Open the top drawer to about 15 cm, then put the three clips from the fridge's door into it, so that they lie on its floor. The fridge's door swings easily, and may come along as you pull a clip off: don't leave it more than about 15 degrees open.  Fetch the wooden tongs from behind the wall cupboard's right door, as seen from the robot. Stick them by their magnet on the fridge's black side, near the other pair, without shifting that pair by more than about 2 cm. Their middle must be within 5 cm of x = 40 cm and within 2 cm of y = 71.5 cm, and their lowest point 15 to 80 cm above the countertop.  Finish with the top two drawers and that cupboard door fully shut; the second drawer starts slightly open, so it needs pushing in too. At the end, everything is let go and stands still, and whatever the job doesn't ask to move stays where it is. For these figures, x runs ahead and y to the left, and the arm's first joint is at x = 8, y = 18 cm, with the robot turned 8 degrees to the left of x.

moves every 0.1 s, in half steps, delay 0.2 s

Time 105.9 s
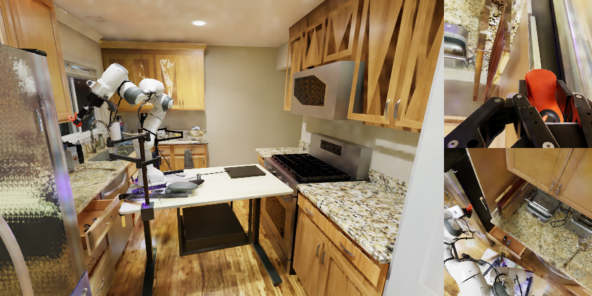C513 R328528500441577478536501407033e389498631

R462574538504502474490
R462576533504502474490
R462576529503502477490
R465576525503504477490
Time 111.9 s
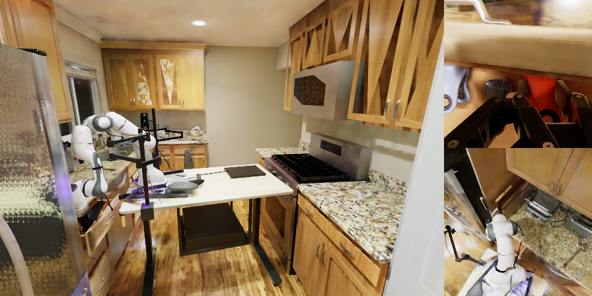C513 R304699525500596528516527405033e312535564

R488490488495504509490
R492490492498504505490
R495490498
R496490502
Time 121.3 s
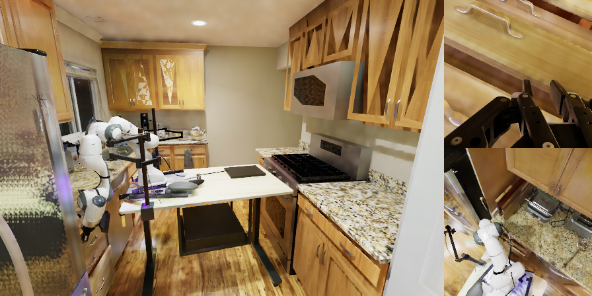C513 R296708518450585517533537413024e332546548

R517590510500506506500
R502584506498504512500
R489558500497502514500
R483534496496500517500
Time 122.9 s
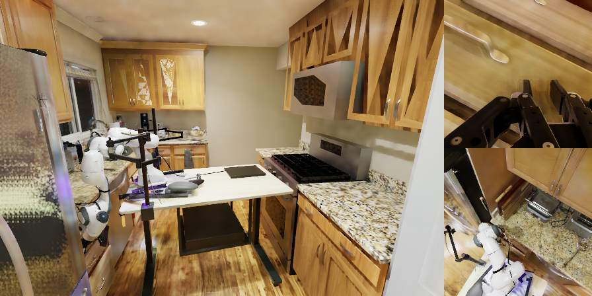C513 R285726518438577515531541414024e335566542

R493490499499504507500
R488490498499504507500
R488490498499504507500
R488490498499504507500
R488490498499504507500
R488490498499504507500
R488490498499504507500
R488490498499504507500
R488490498499504507500
R488490498499504507500
R488490498499504507500
R488490498499504507500
R488490498499504507500
R488490498499504507500
R488490498499504507500
R519468503498506496500
R551448507500510485500
R580410514504514472500
R607376529506516463500
R599390534506514467500
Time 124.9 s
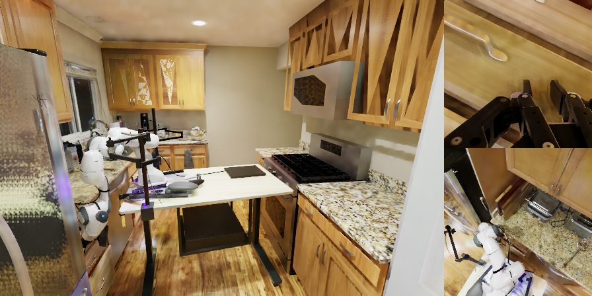C513 R286725517440578515531540414024e334564543

R583368548505512472500
R570352559507510475500
R561382557507508480500
R558364560507508480500
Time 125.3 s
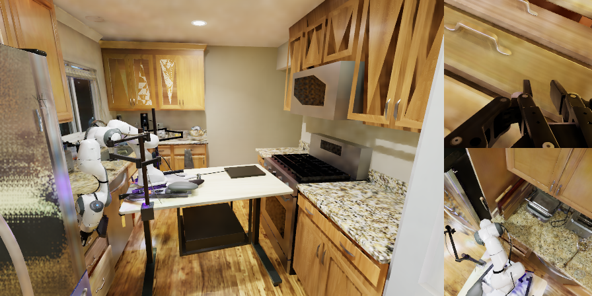C513 R293711516450585518531537412024e330549547

R557352563507508480500
R554382557506508482500
R549364560504506483500
R548352567506506482500
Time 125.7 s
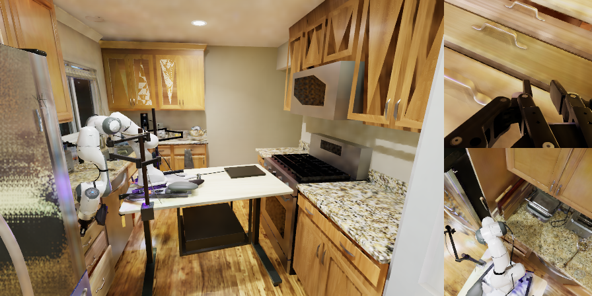C513 R294695520458588520532535412024e328534555

R549382560505506487500
R540368565505506487500
R535356574506508489500
R525342585504508488506
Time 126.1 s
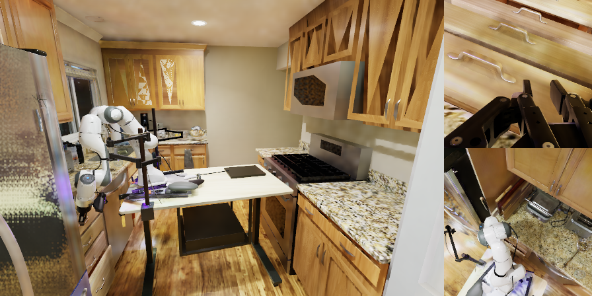C513 R295679523464591520532533411024e328519567

R525374576503506492506
R520370583501506493500
R516368591501508491505
R510358596501510491505
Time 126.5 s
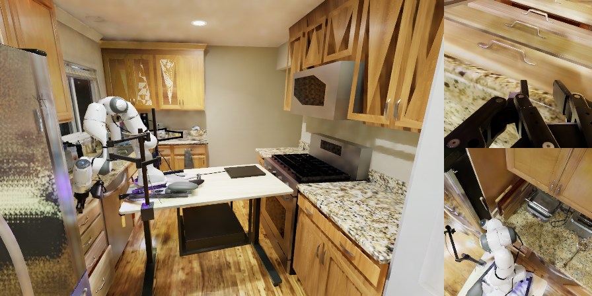C513 R293661528468593520531530410030e332506581

R502352599499510492508
R502354599498510494505
R519396581500506494500
R534440561
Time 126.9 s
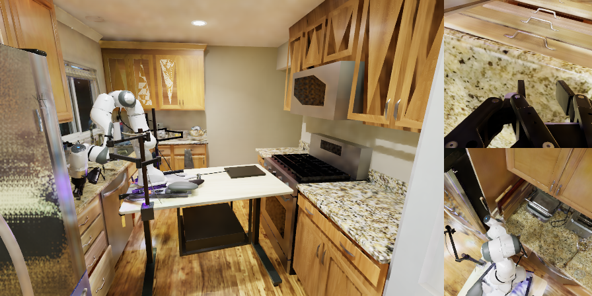C513 R287642536472594520527527408038e340497596

R545480546502502495500
R548502536504502494500
R545508529504502494500
R537504521
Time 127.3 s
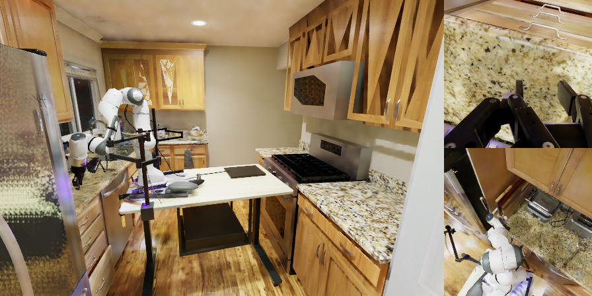C513 R285631541472594518526526407040e348493607

R524498511
R513492505
R503492501
R499496498
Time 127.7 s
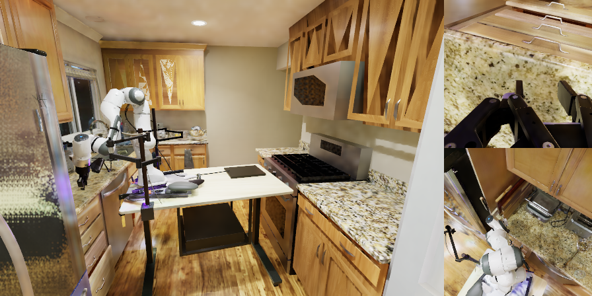C513 R290632545475595520526527407040e349492608

R497500497
R497502497
R498504496
R498504496
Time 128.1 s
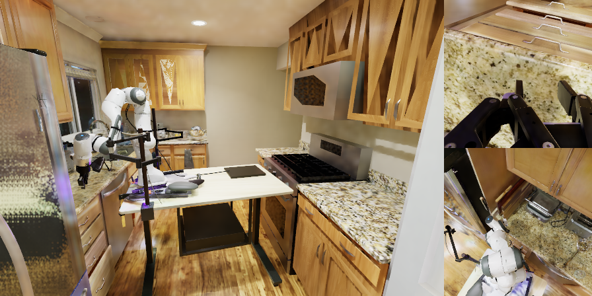C513 R290631545475595520526527407040e351492609

R497504497
R497504497
R497504497
R497504497
R497504497
R497502497
R497502497
R497500497
R497500497
hold
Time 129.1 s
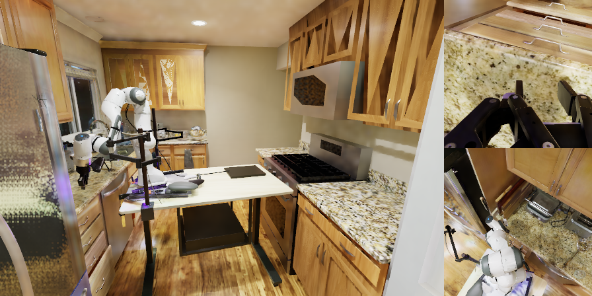C513 R290632545475595520526527407040e350492609

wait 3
R494496500e500500500
R477484497498502501500e502500504
R453464492496502500500e502498510
R424438489491504499500e504498516
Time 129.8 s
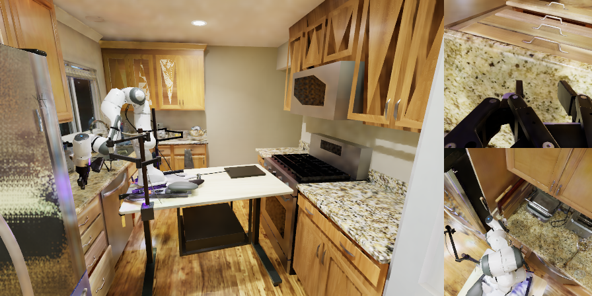C513 R290631544475595520526526407040e350492609

R396412490487504499500e509496522
R369384499483506501500e514496529
R350358509481506501500e521494535
R339334524478504505500e526494537
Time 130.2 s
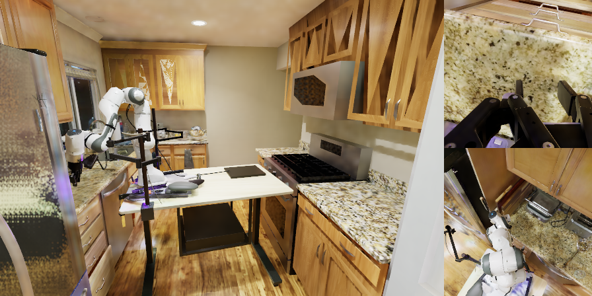C513 R278624542475596515524522405040e350492610

R332312540475502508500e533494536
R333294557474500511500e536496535
R339280576474498515500e539496531
R348268592475494519500e541498526
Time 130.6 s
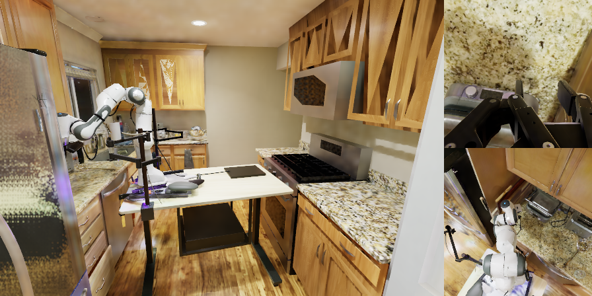C513 R252600545473596504521510403040e352491614

R403334569484494513500e531498517
R415330577485494515500e531500513
R421320585484492520500e532500510
R417290607483490527500e535500507
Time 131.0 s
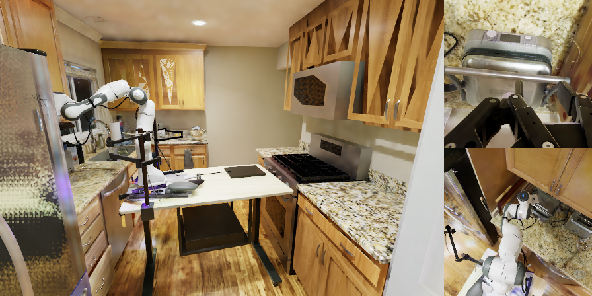C513 R228568558464593492522500402040e357491618

R425272627485488532500e540502507
R445274627491488534500e541502504
R466292616494488533500e537502500
R483320598497488529500e532502498
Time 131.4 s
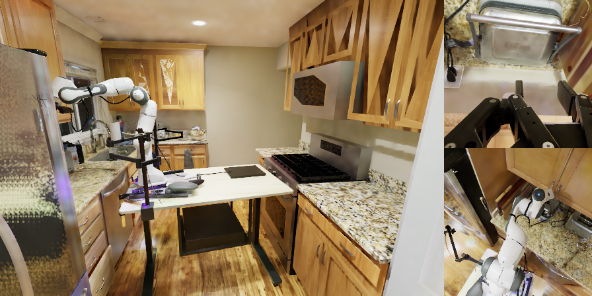C513 R214538574451585483526495404040e361491619

R493352581498488527500e526502494
R500388561500490520500e519502494
R503428538501492513500e511502495
R505462517500496506500e507500497
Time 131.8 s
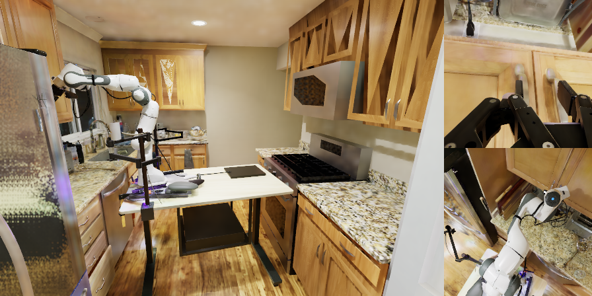C513 R210510590438576478531498405040e365491619

R503486503
R504498498
R506500498
R506500498
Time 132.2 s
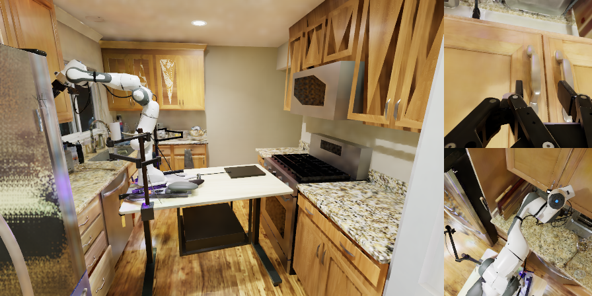C513 R210503594435573478533500405040e366491619

R506500498
R504500498
R504500500
R504500500
hold
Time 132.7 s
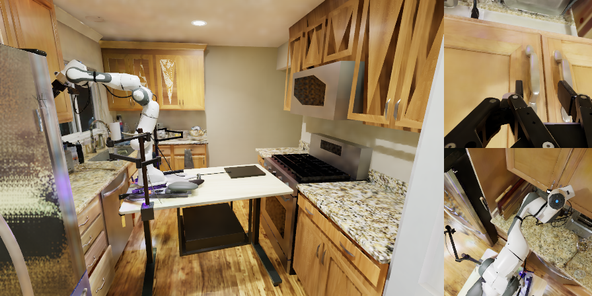C513 R210503594436573477533500406040e366491619

hold
hold
hold
hold
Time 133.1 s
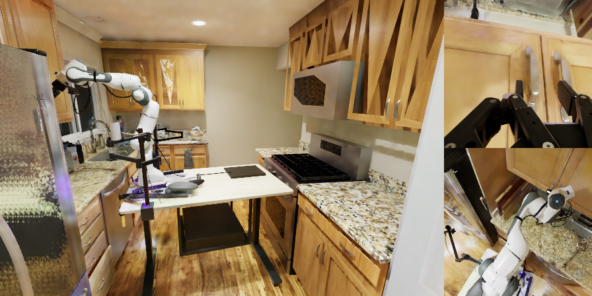C513 R211503594436573477533500406040e366491619

R483516496
R468532492
R453546487
R439552484
R435550486
R437544485
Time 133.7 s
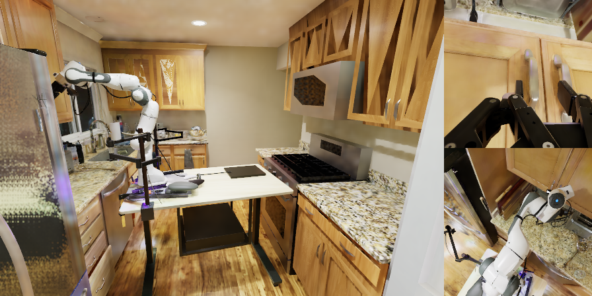C513 R209506593437574477534499406040e365491619

R448532489
R459522491
R472508495500500504460
R479500496500500504460
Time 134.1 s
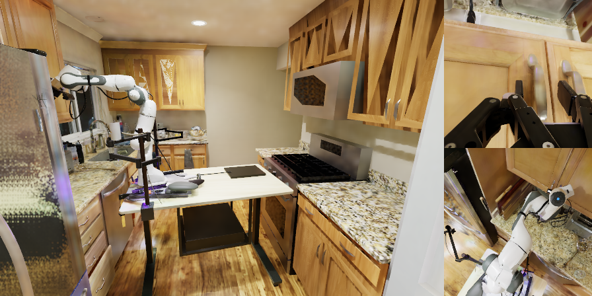C513 R202513591437574477534499406040e359491618

R483496496500500506463
R483494496500500506473
R483496496500500506482
R483496501500500504485
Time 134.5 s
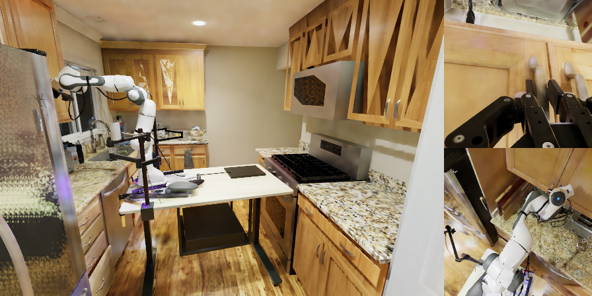C513 R201514591438575477534499406016e358491618

R483496501500500504485
R483496501500500504485
R483496501
R483496501
R483496501
R483496501
R510496509500496504490
R540496518500492504490
R554496521500490504490
R580496529502490504490
R601496538502488504490
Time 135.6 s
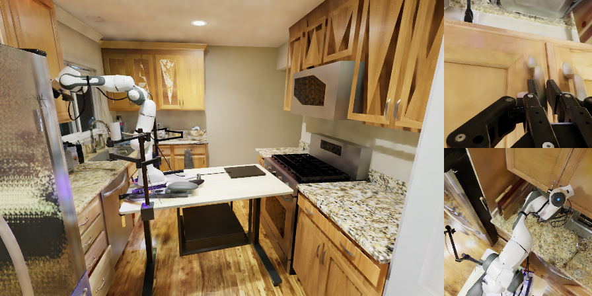C513 R202514590437574475536499407015e359491618

R609496543501488502490
R619496550500488500490
R621496555499488498490
R617496557499488498490
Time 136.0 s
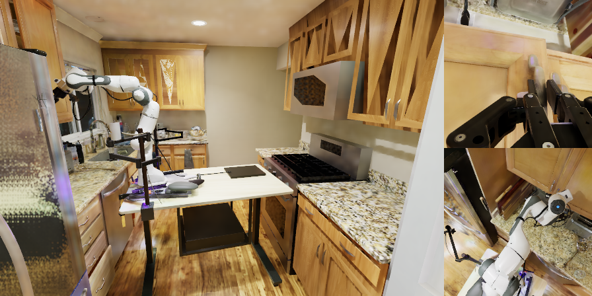C513 R211514593438573471542500409015e368492620

R613496563497488499490
R610494566498486501490
R604494567496488502490
R602494572496488502490
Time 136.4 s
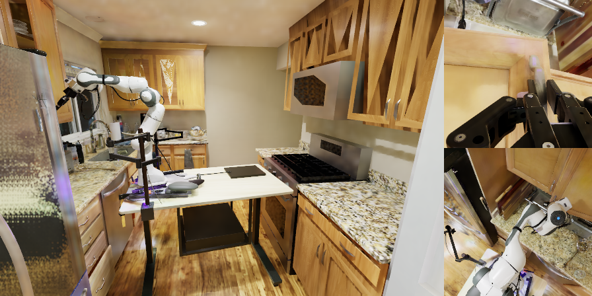C513 R225514599441574467549501413015e380494622

R598494574496488502490
R592494574496488502490
R587494578496488502490
R583494580496488502490
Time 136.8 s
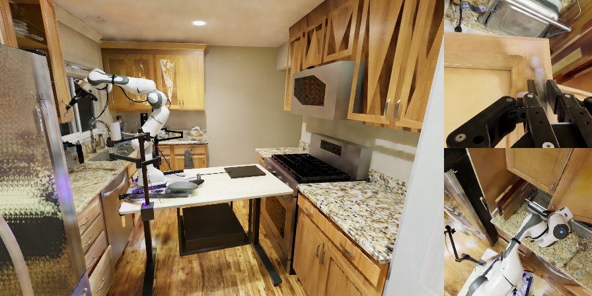C513 R238514607444574463556501417015e391498626

R579494580496488502490
R576494583498490501490
R573494586498490501490
R569494586500490500490
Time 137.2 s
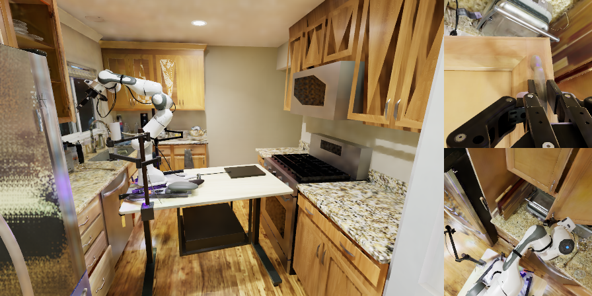C513 R250514617447573457563500422015e398502629

R566494590500490500490
R563494593500488500490
R560494592501488497490
R557494593501488497490
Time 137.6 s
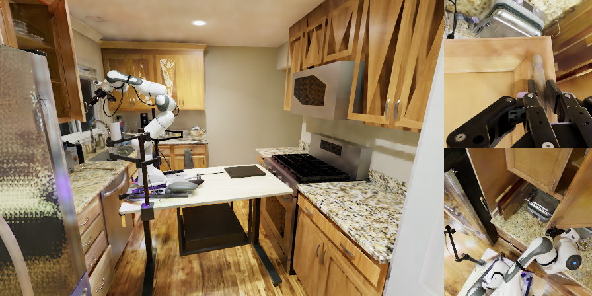C513 R259514627449572453568500427015e403506632

R553494595501488497490
R548494593501488497490
R545494596500486496490
R540492596502486495490
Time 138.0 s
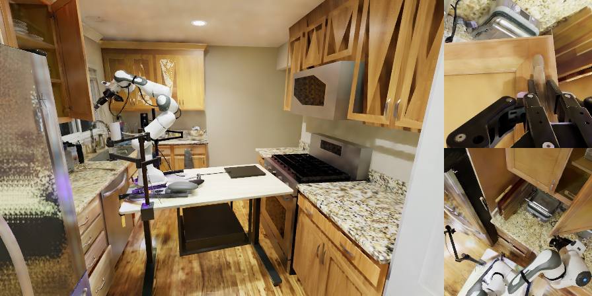C513 R267514640452572449573501432015e405508635

R536492591502486495490
R526492567502490495490
R520492559501492493490
R517492551501492493490
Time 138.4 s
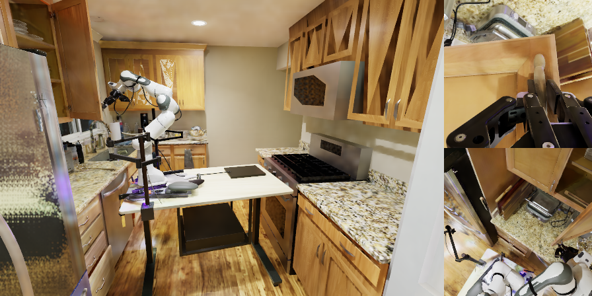C513 R273514653455571446578502437015e404508639

R516492549501492493490
R515492546501494493490
R513492542501496493490
R513492536502496495490
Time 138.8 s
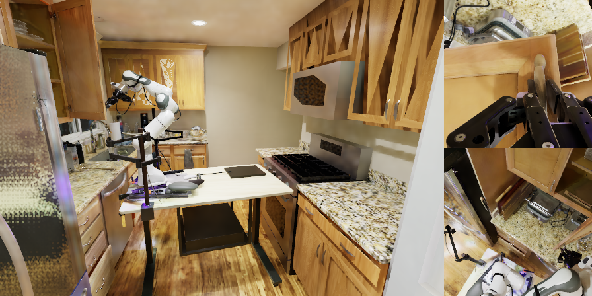C513 R275514659458572445581502441015e402508642

R511492532502498495490
R511492530500498496490
R511492530500498494490
R511492526500498494490
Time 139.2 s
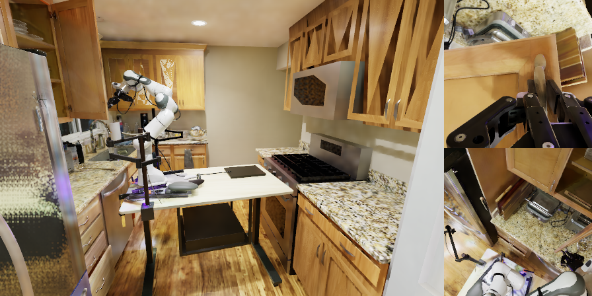C513 R276514663459572444582502442015e401507644

R509492522500498494522
R508492518501500493522
R508492514501500493522
R508498510501500493513
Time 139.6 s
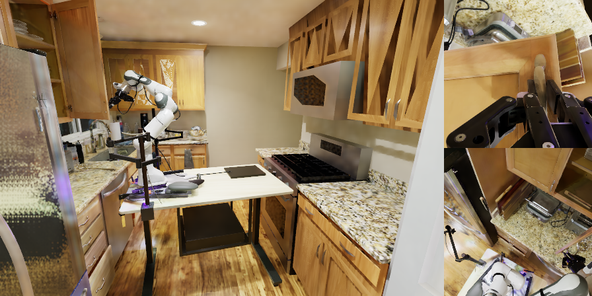C513 R277514665459572443582502443019e400507645

R509506505501498491500
R508508503501498491500
R508508503499498492500
R505504502500500494500
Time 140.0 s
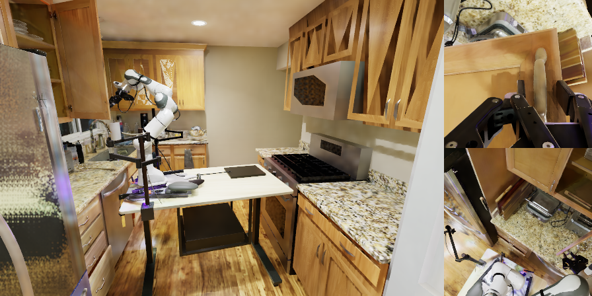C513 R277513666459572444582503443036e399507645

R503502501
hold
hold
hold
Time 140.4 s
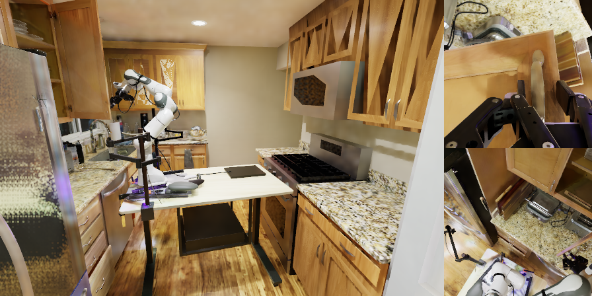C513 R278514667461573444583501444036e398506646

hold
hold
R513500527
R525500555
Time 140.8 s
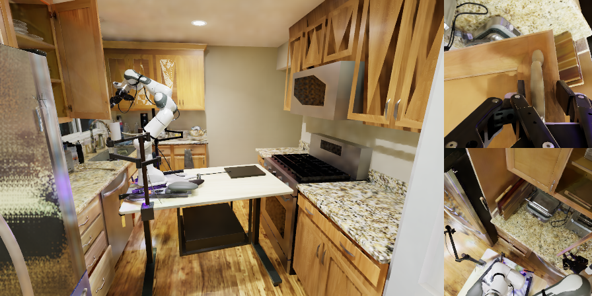C513 R278514667462573444582500443036e398506646

R530500572
R551498548503496503500
R568498517508492503500
R575498492510490504500
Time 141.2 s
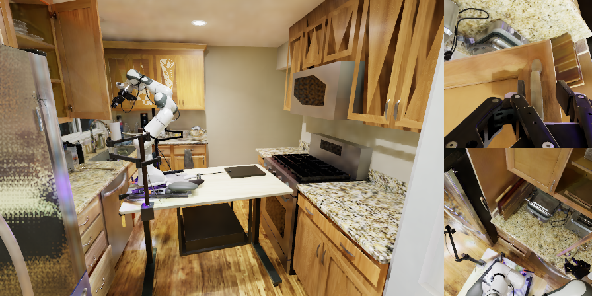C513 R282514673461573444581498442036e399507647

R583498476511490506500
R589500465514490507500
R589506458514492507500
R571512436516490508500
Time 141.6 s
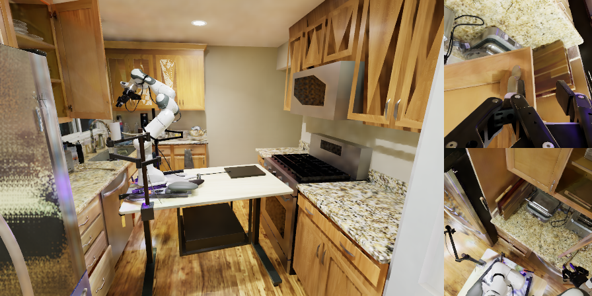C513 R292513674464575445583499444036e403509646

R552516417518488507500
R535518412518488507500
R511520407518488506500
R492522404518490506500
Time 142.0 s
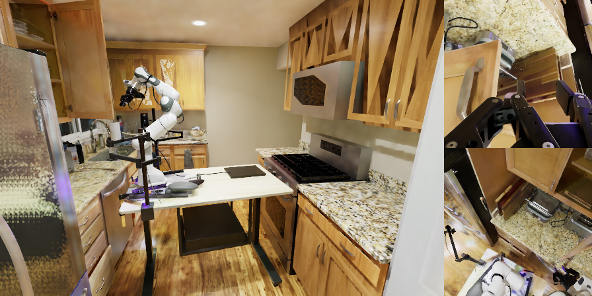C513 R302512667464578449585504447036e410514641

R480522406516492506500
R471520406516494506506
R468518403516496506506
R469516407514496507500
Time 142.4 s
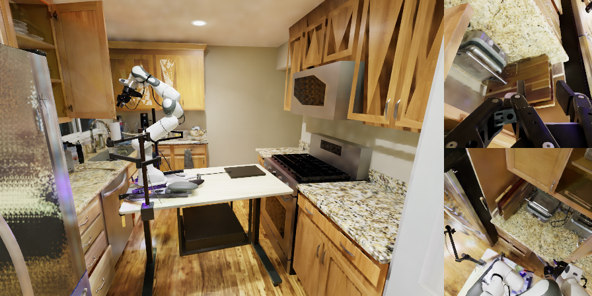C513 R302512653468582454588509454037e414516637

R466514404515496509500
R462514403515494509500
R461514408512494508500
R447516414514494507500
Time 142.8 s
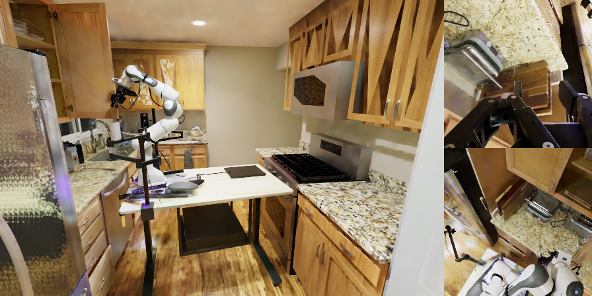C513 R298513641469586460590513458043e415516635

R433516422515492509500
R426516431514492507500
R411518448516490506505
R398518465517490504505
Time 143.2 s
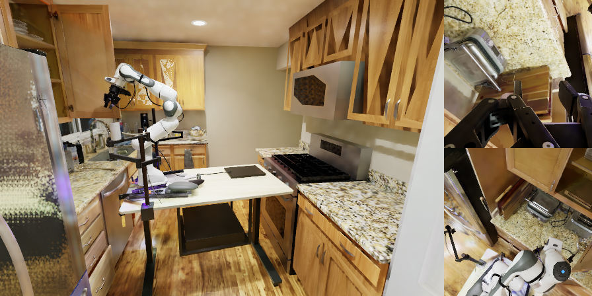C513 R292514629468589467591519464043e414515633

R397518478518490506500
R392518491521488504500
R392514500524486505500
R395510503522486506500
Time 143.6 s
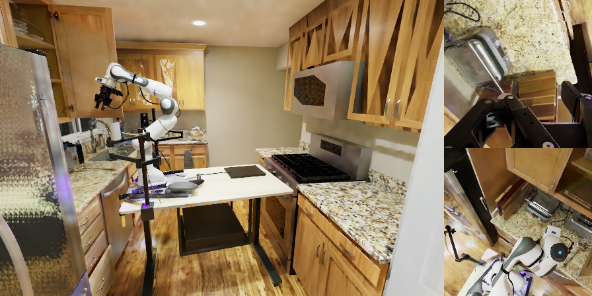C513 R280516624468591473592523468048e408509633

R391508504522486506500
R389508505524486505500
R394508506524486505500
R393508504524484505500
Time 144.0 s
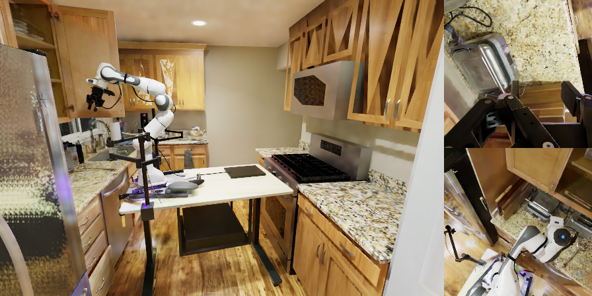C513 R267518624468593480593526475048e398503633

R390508503524484505500
R393508504521484504500
R391508504521486504500
R389508505523484503500
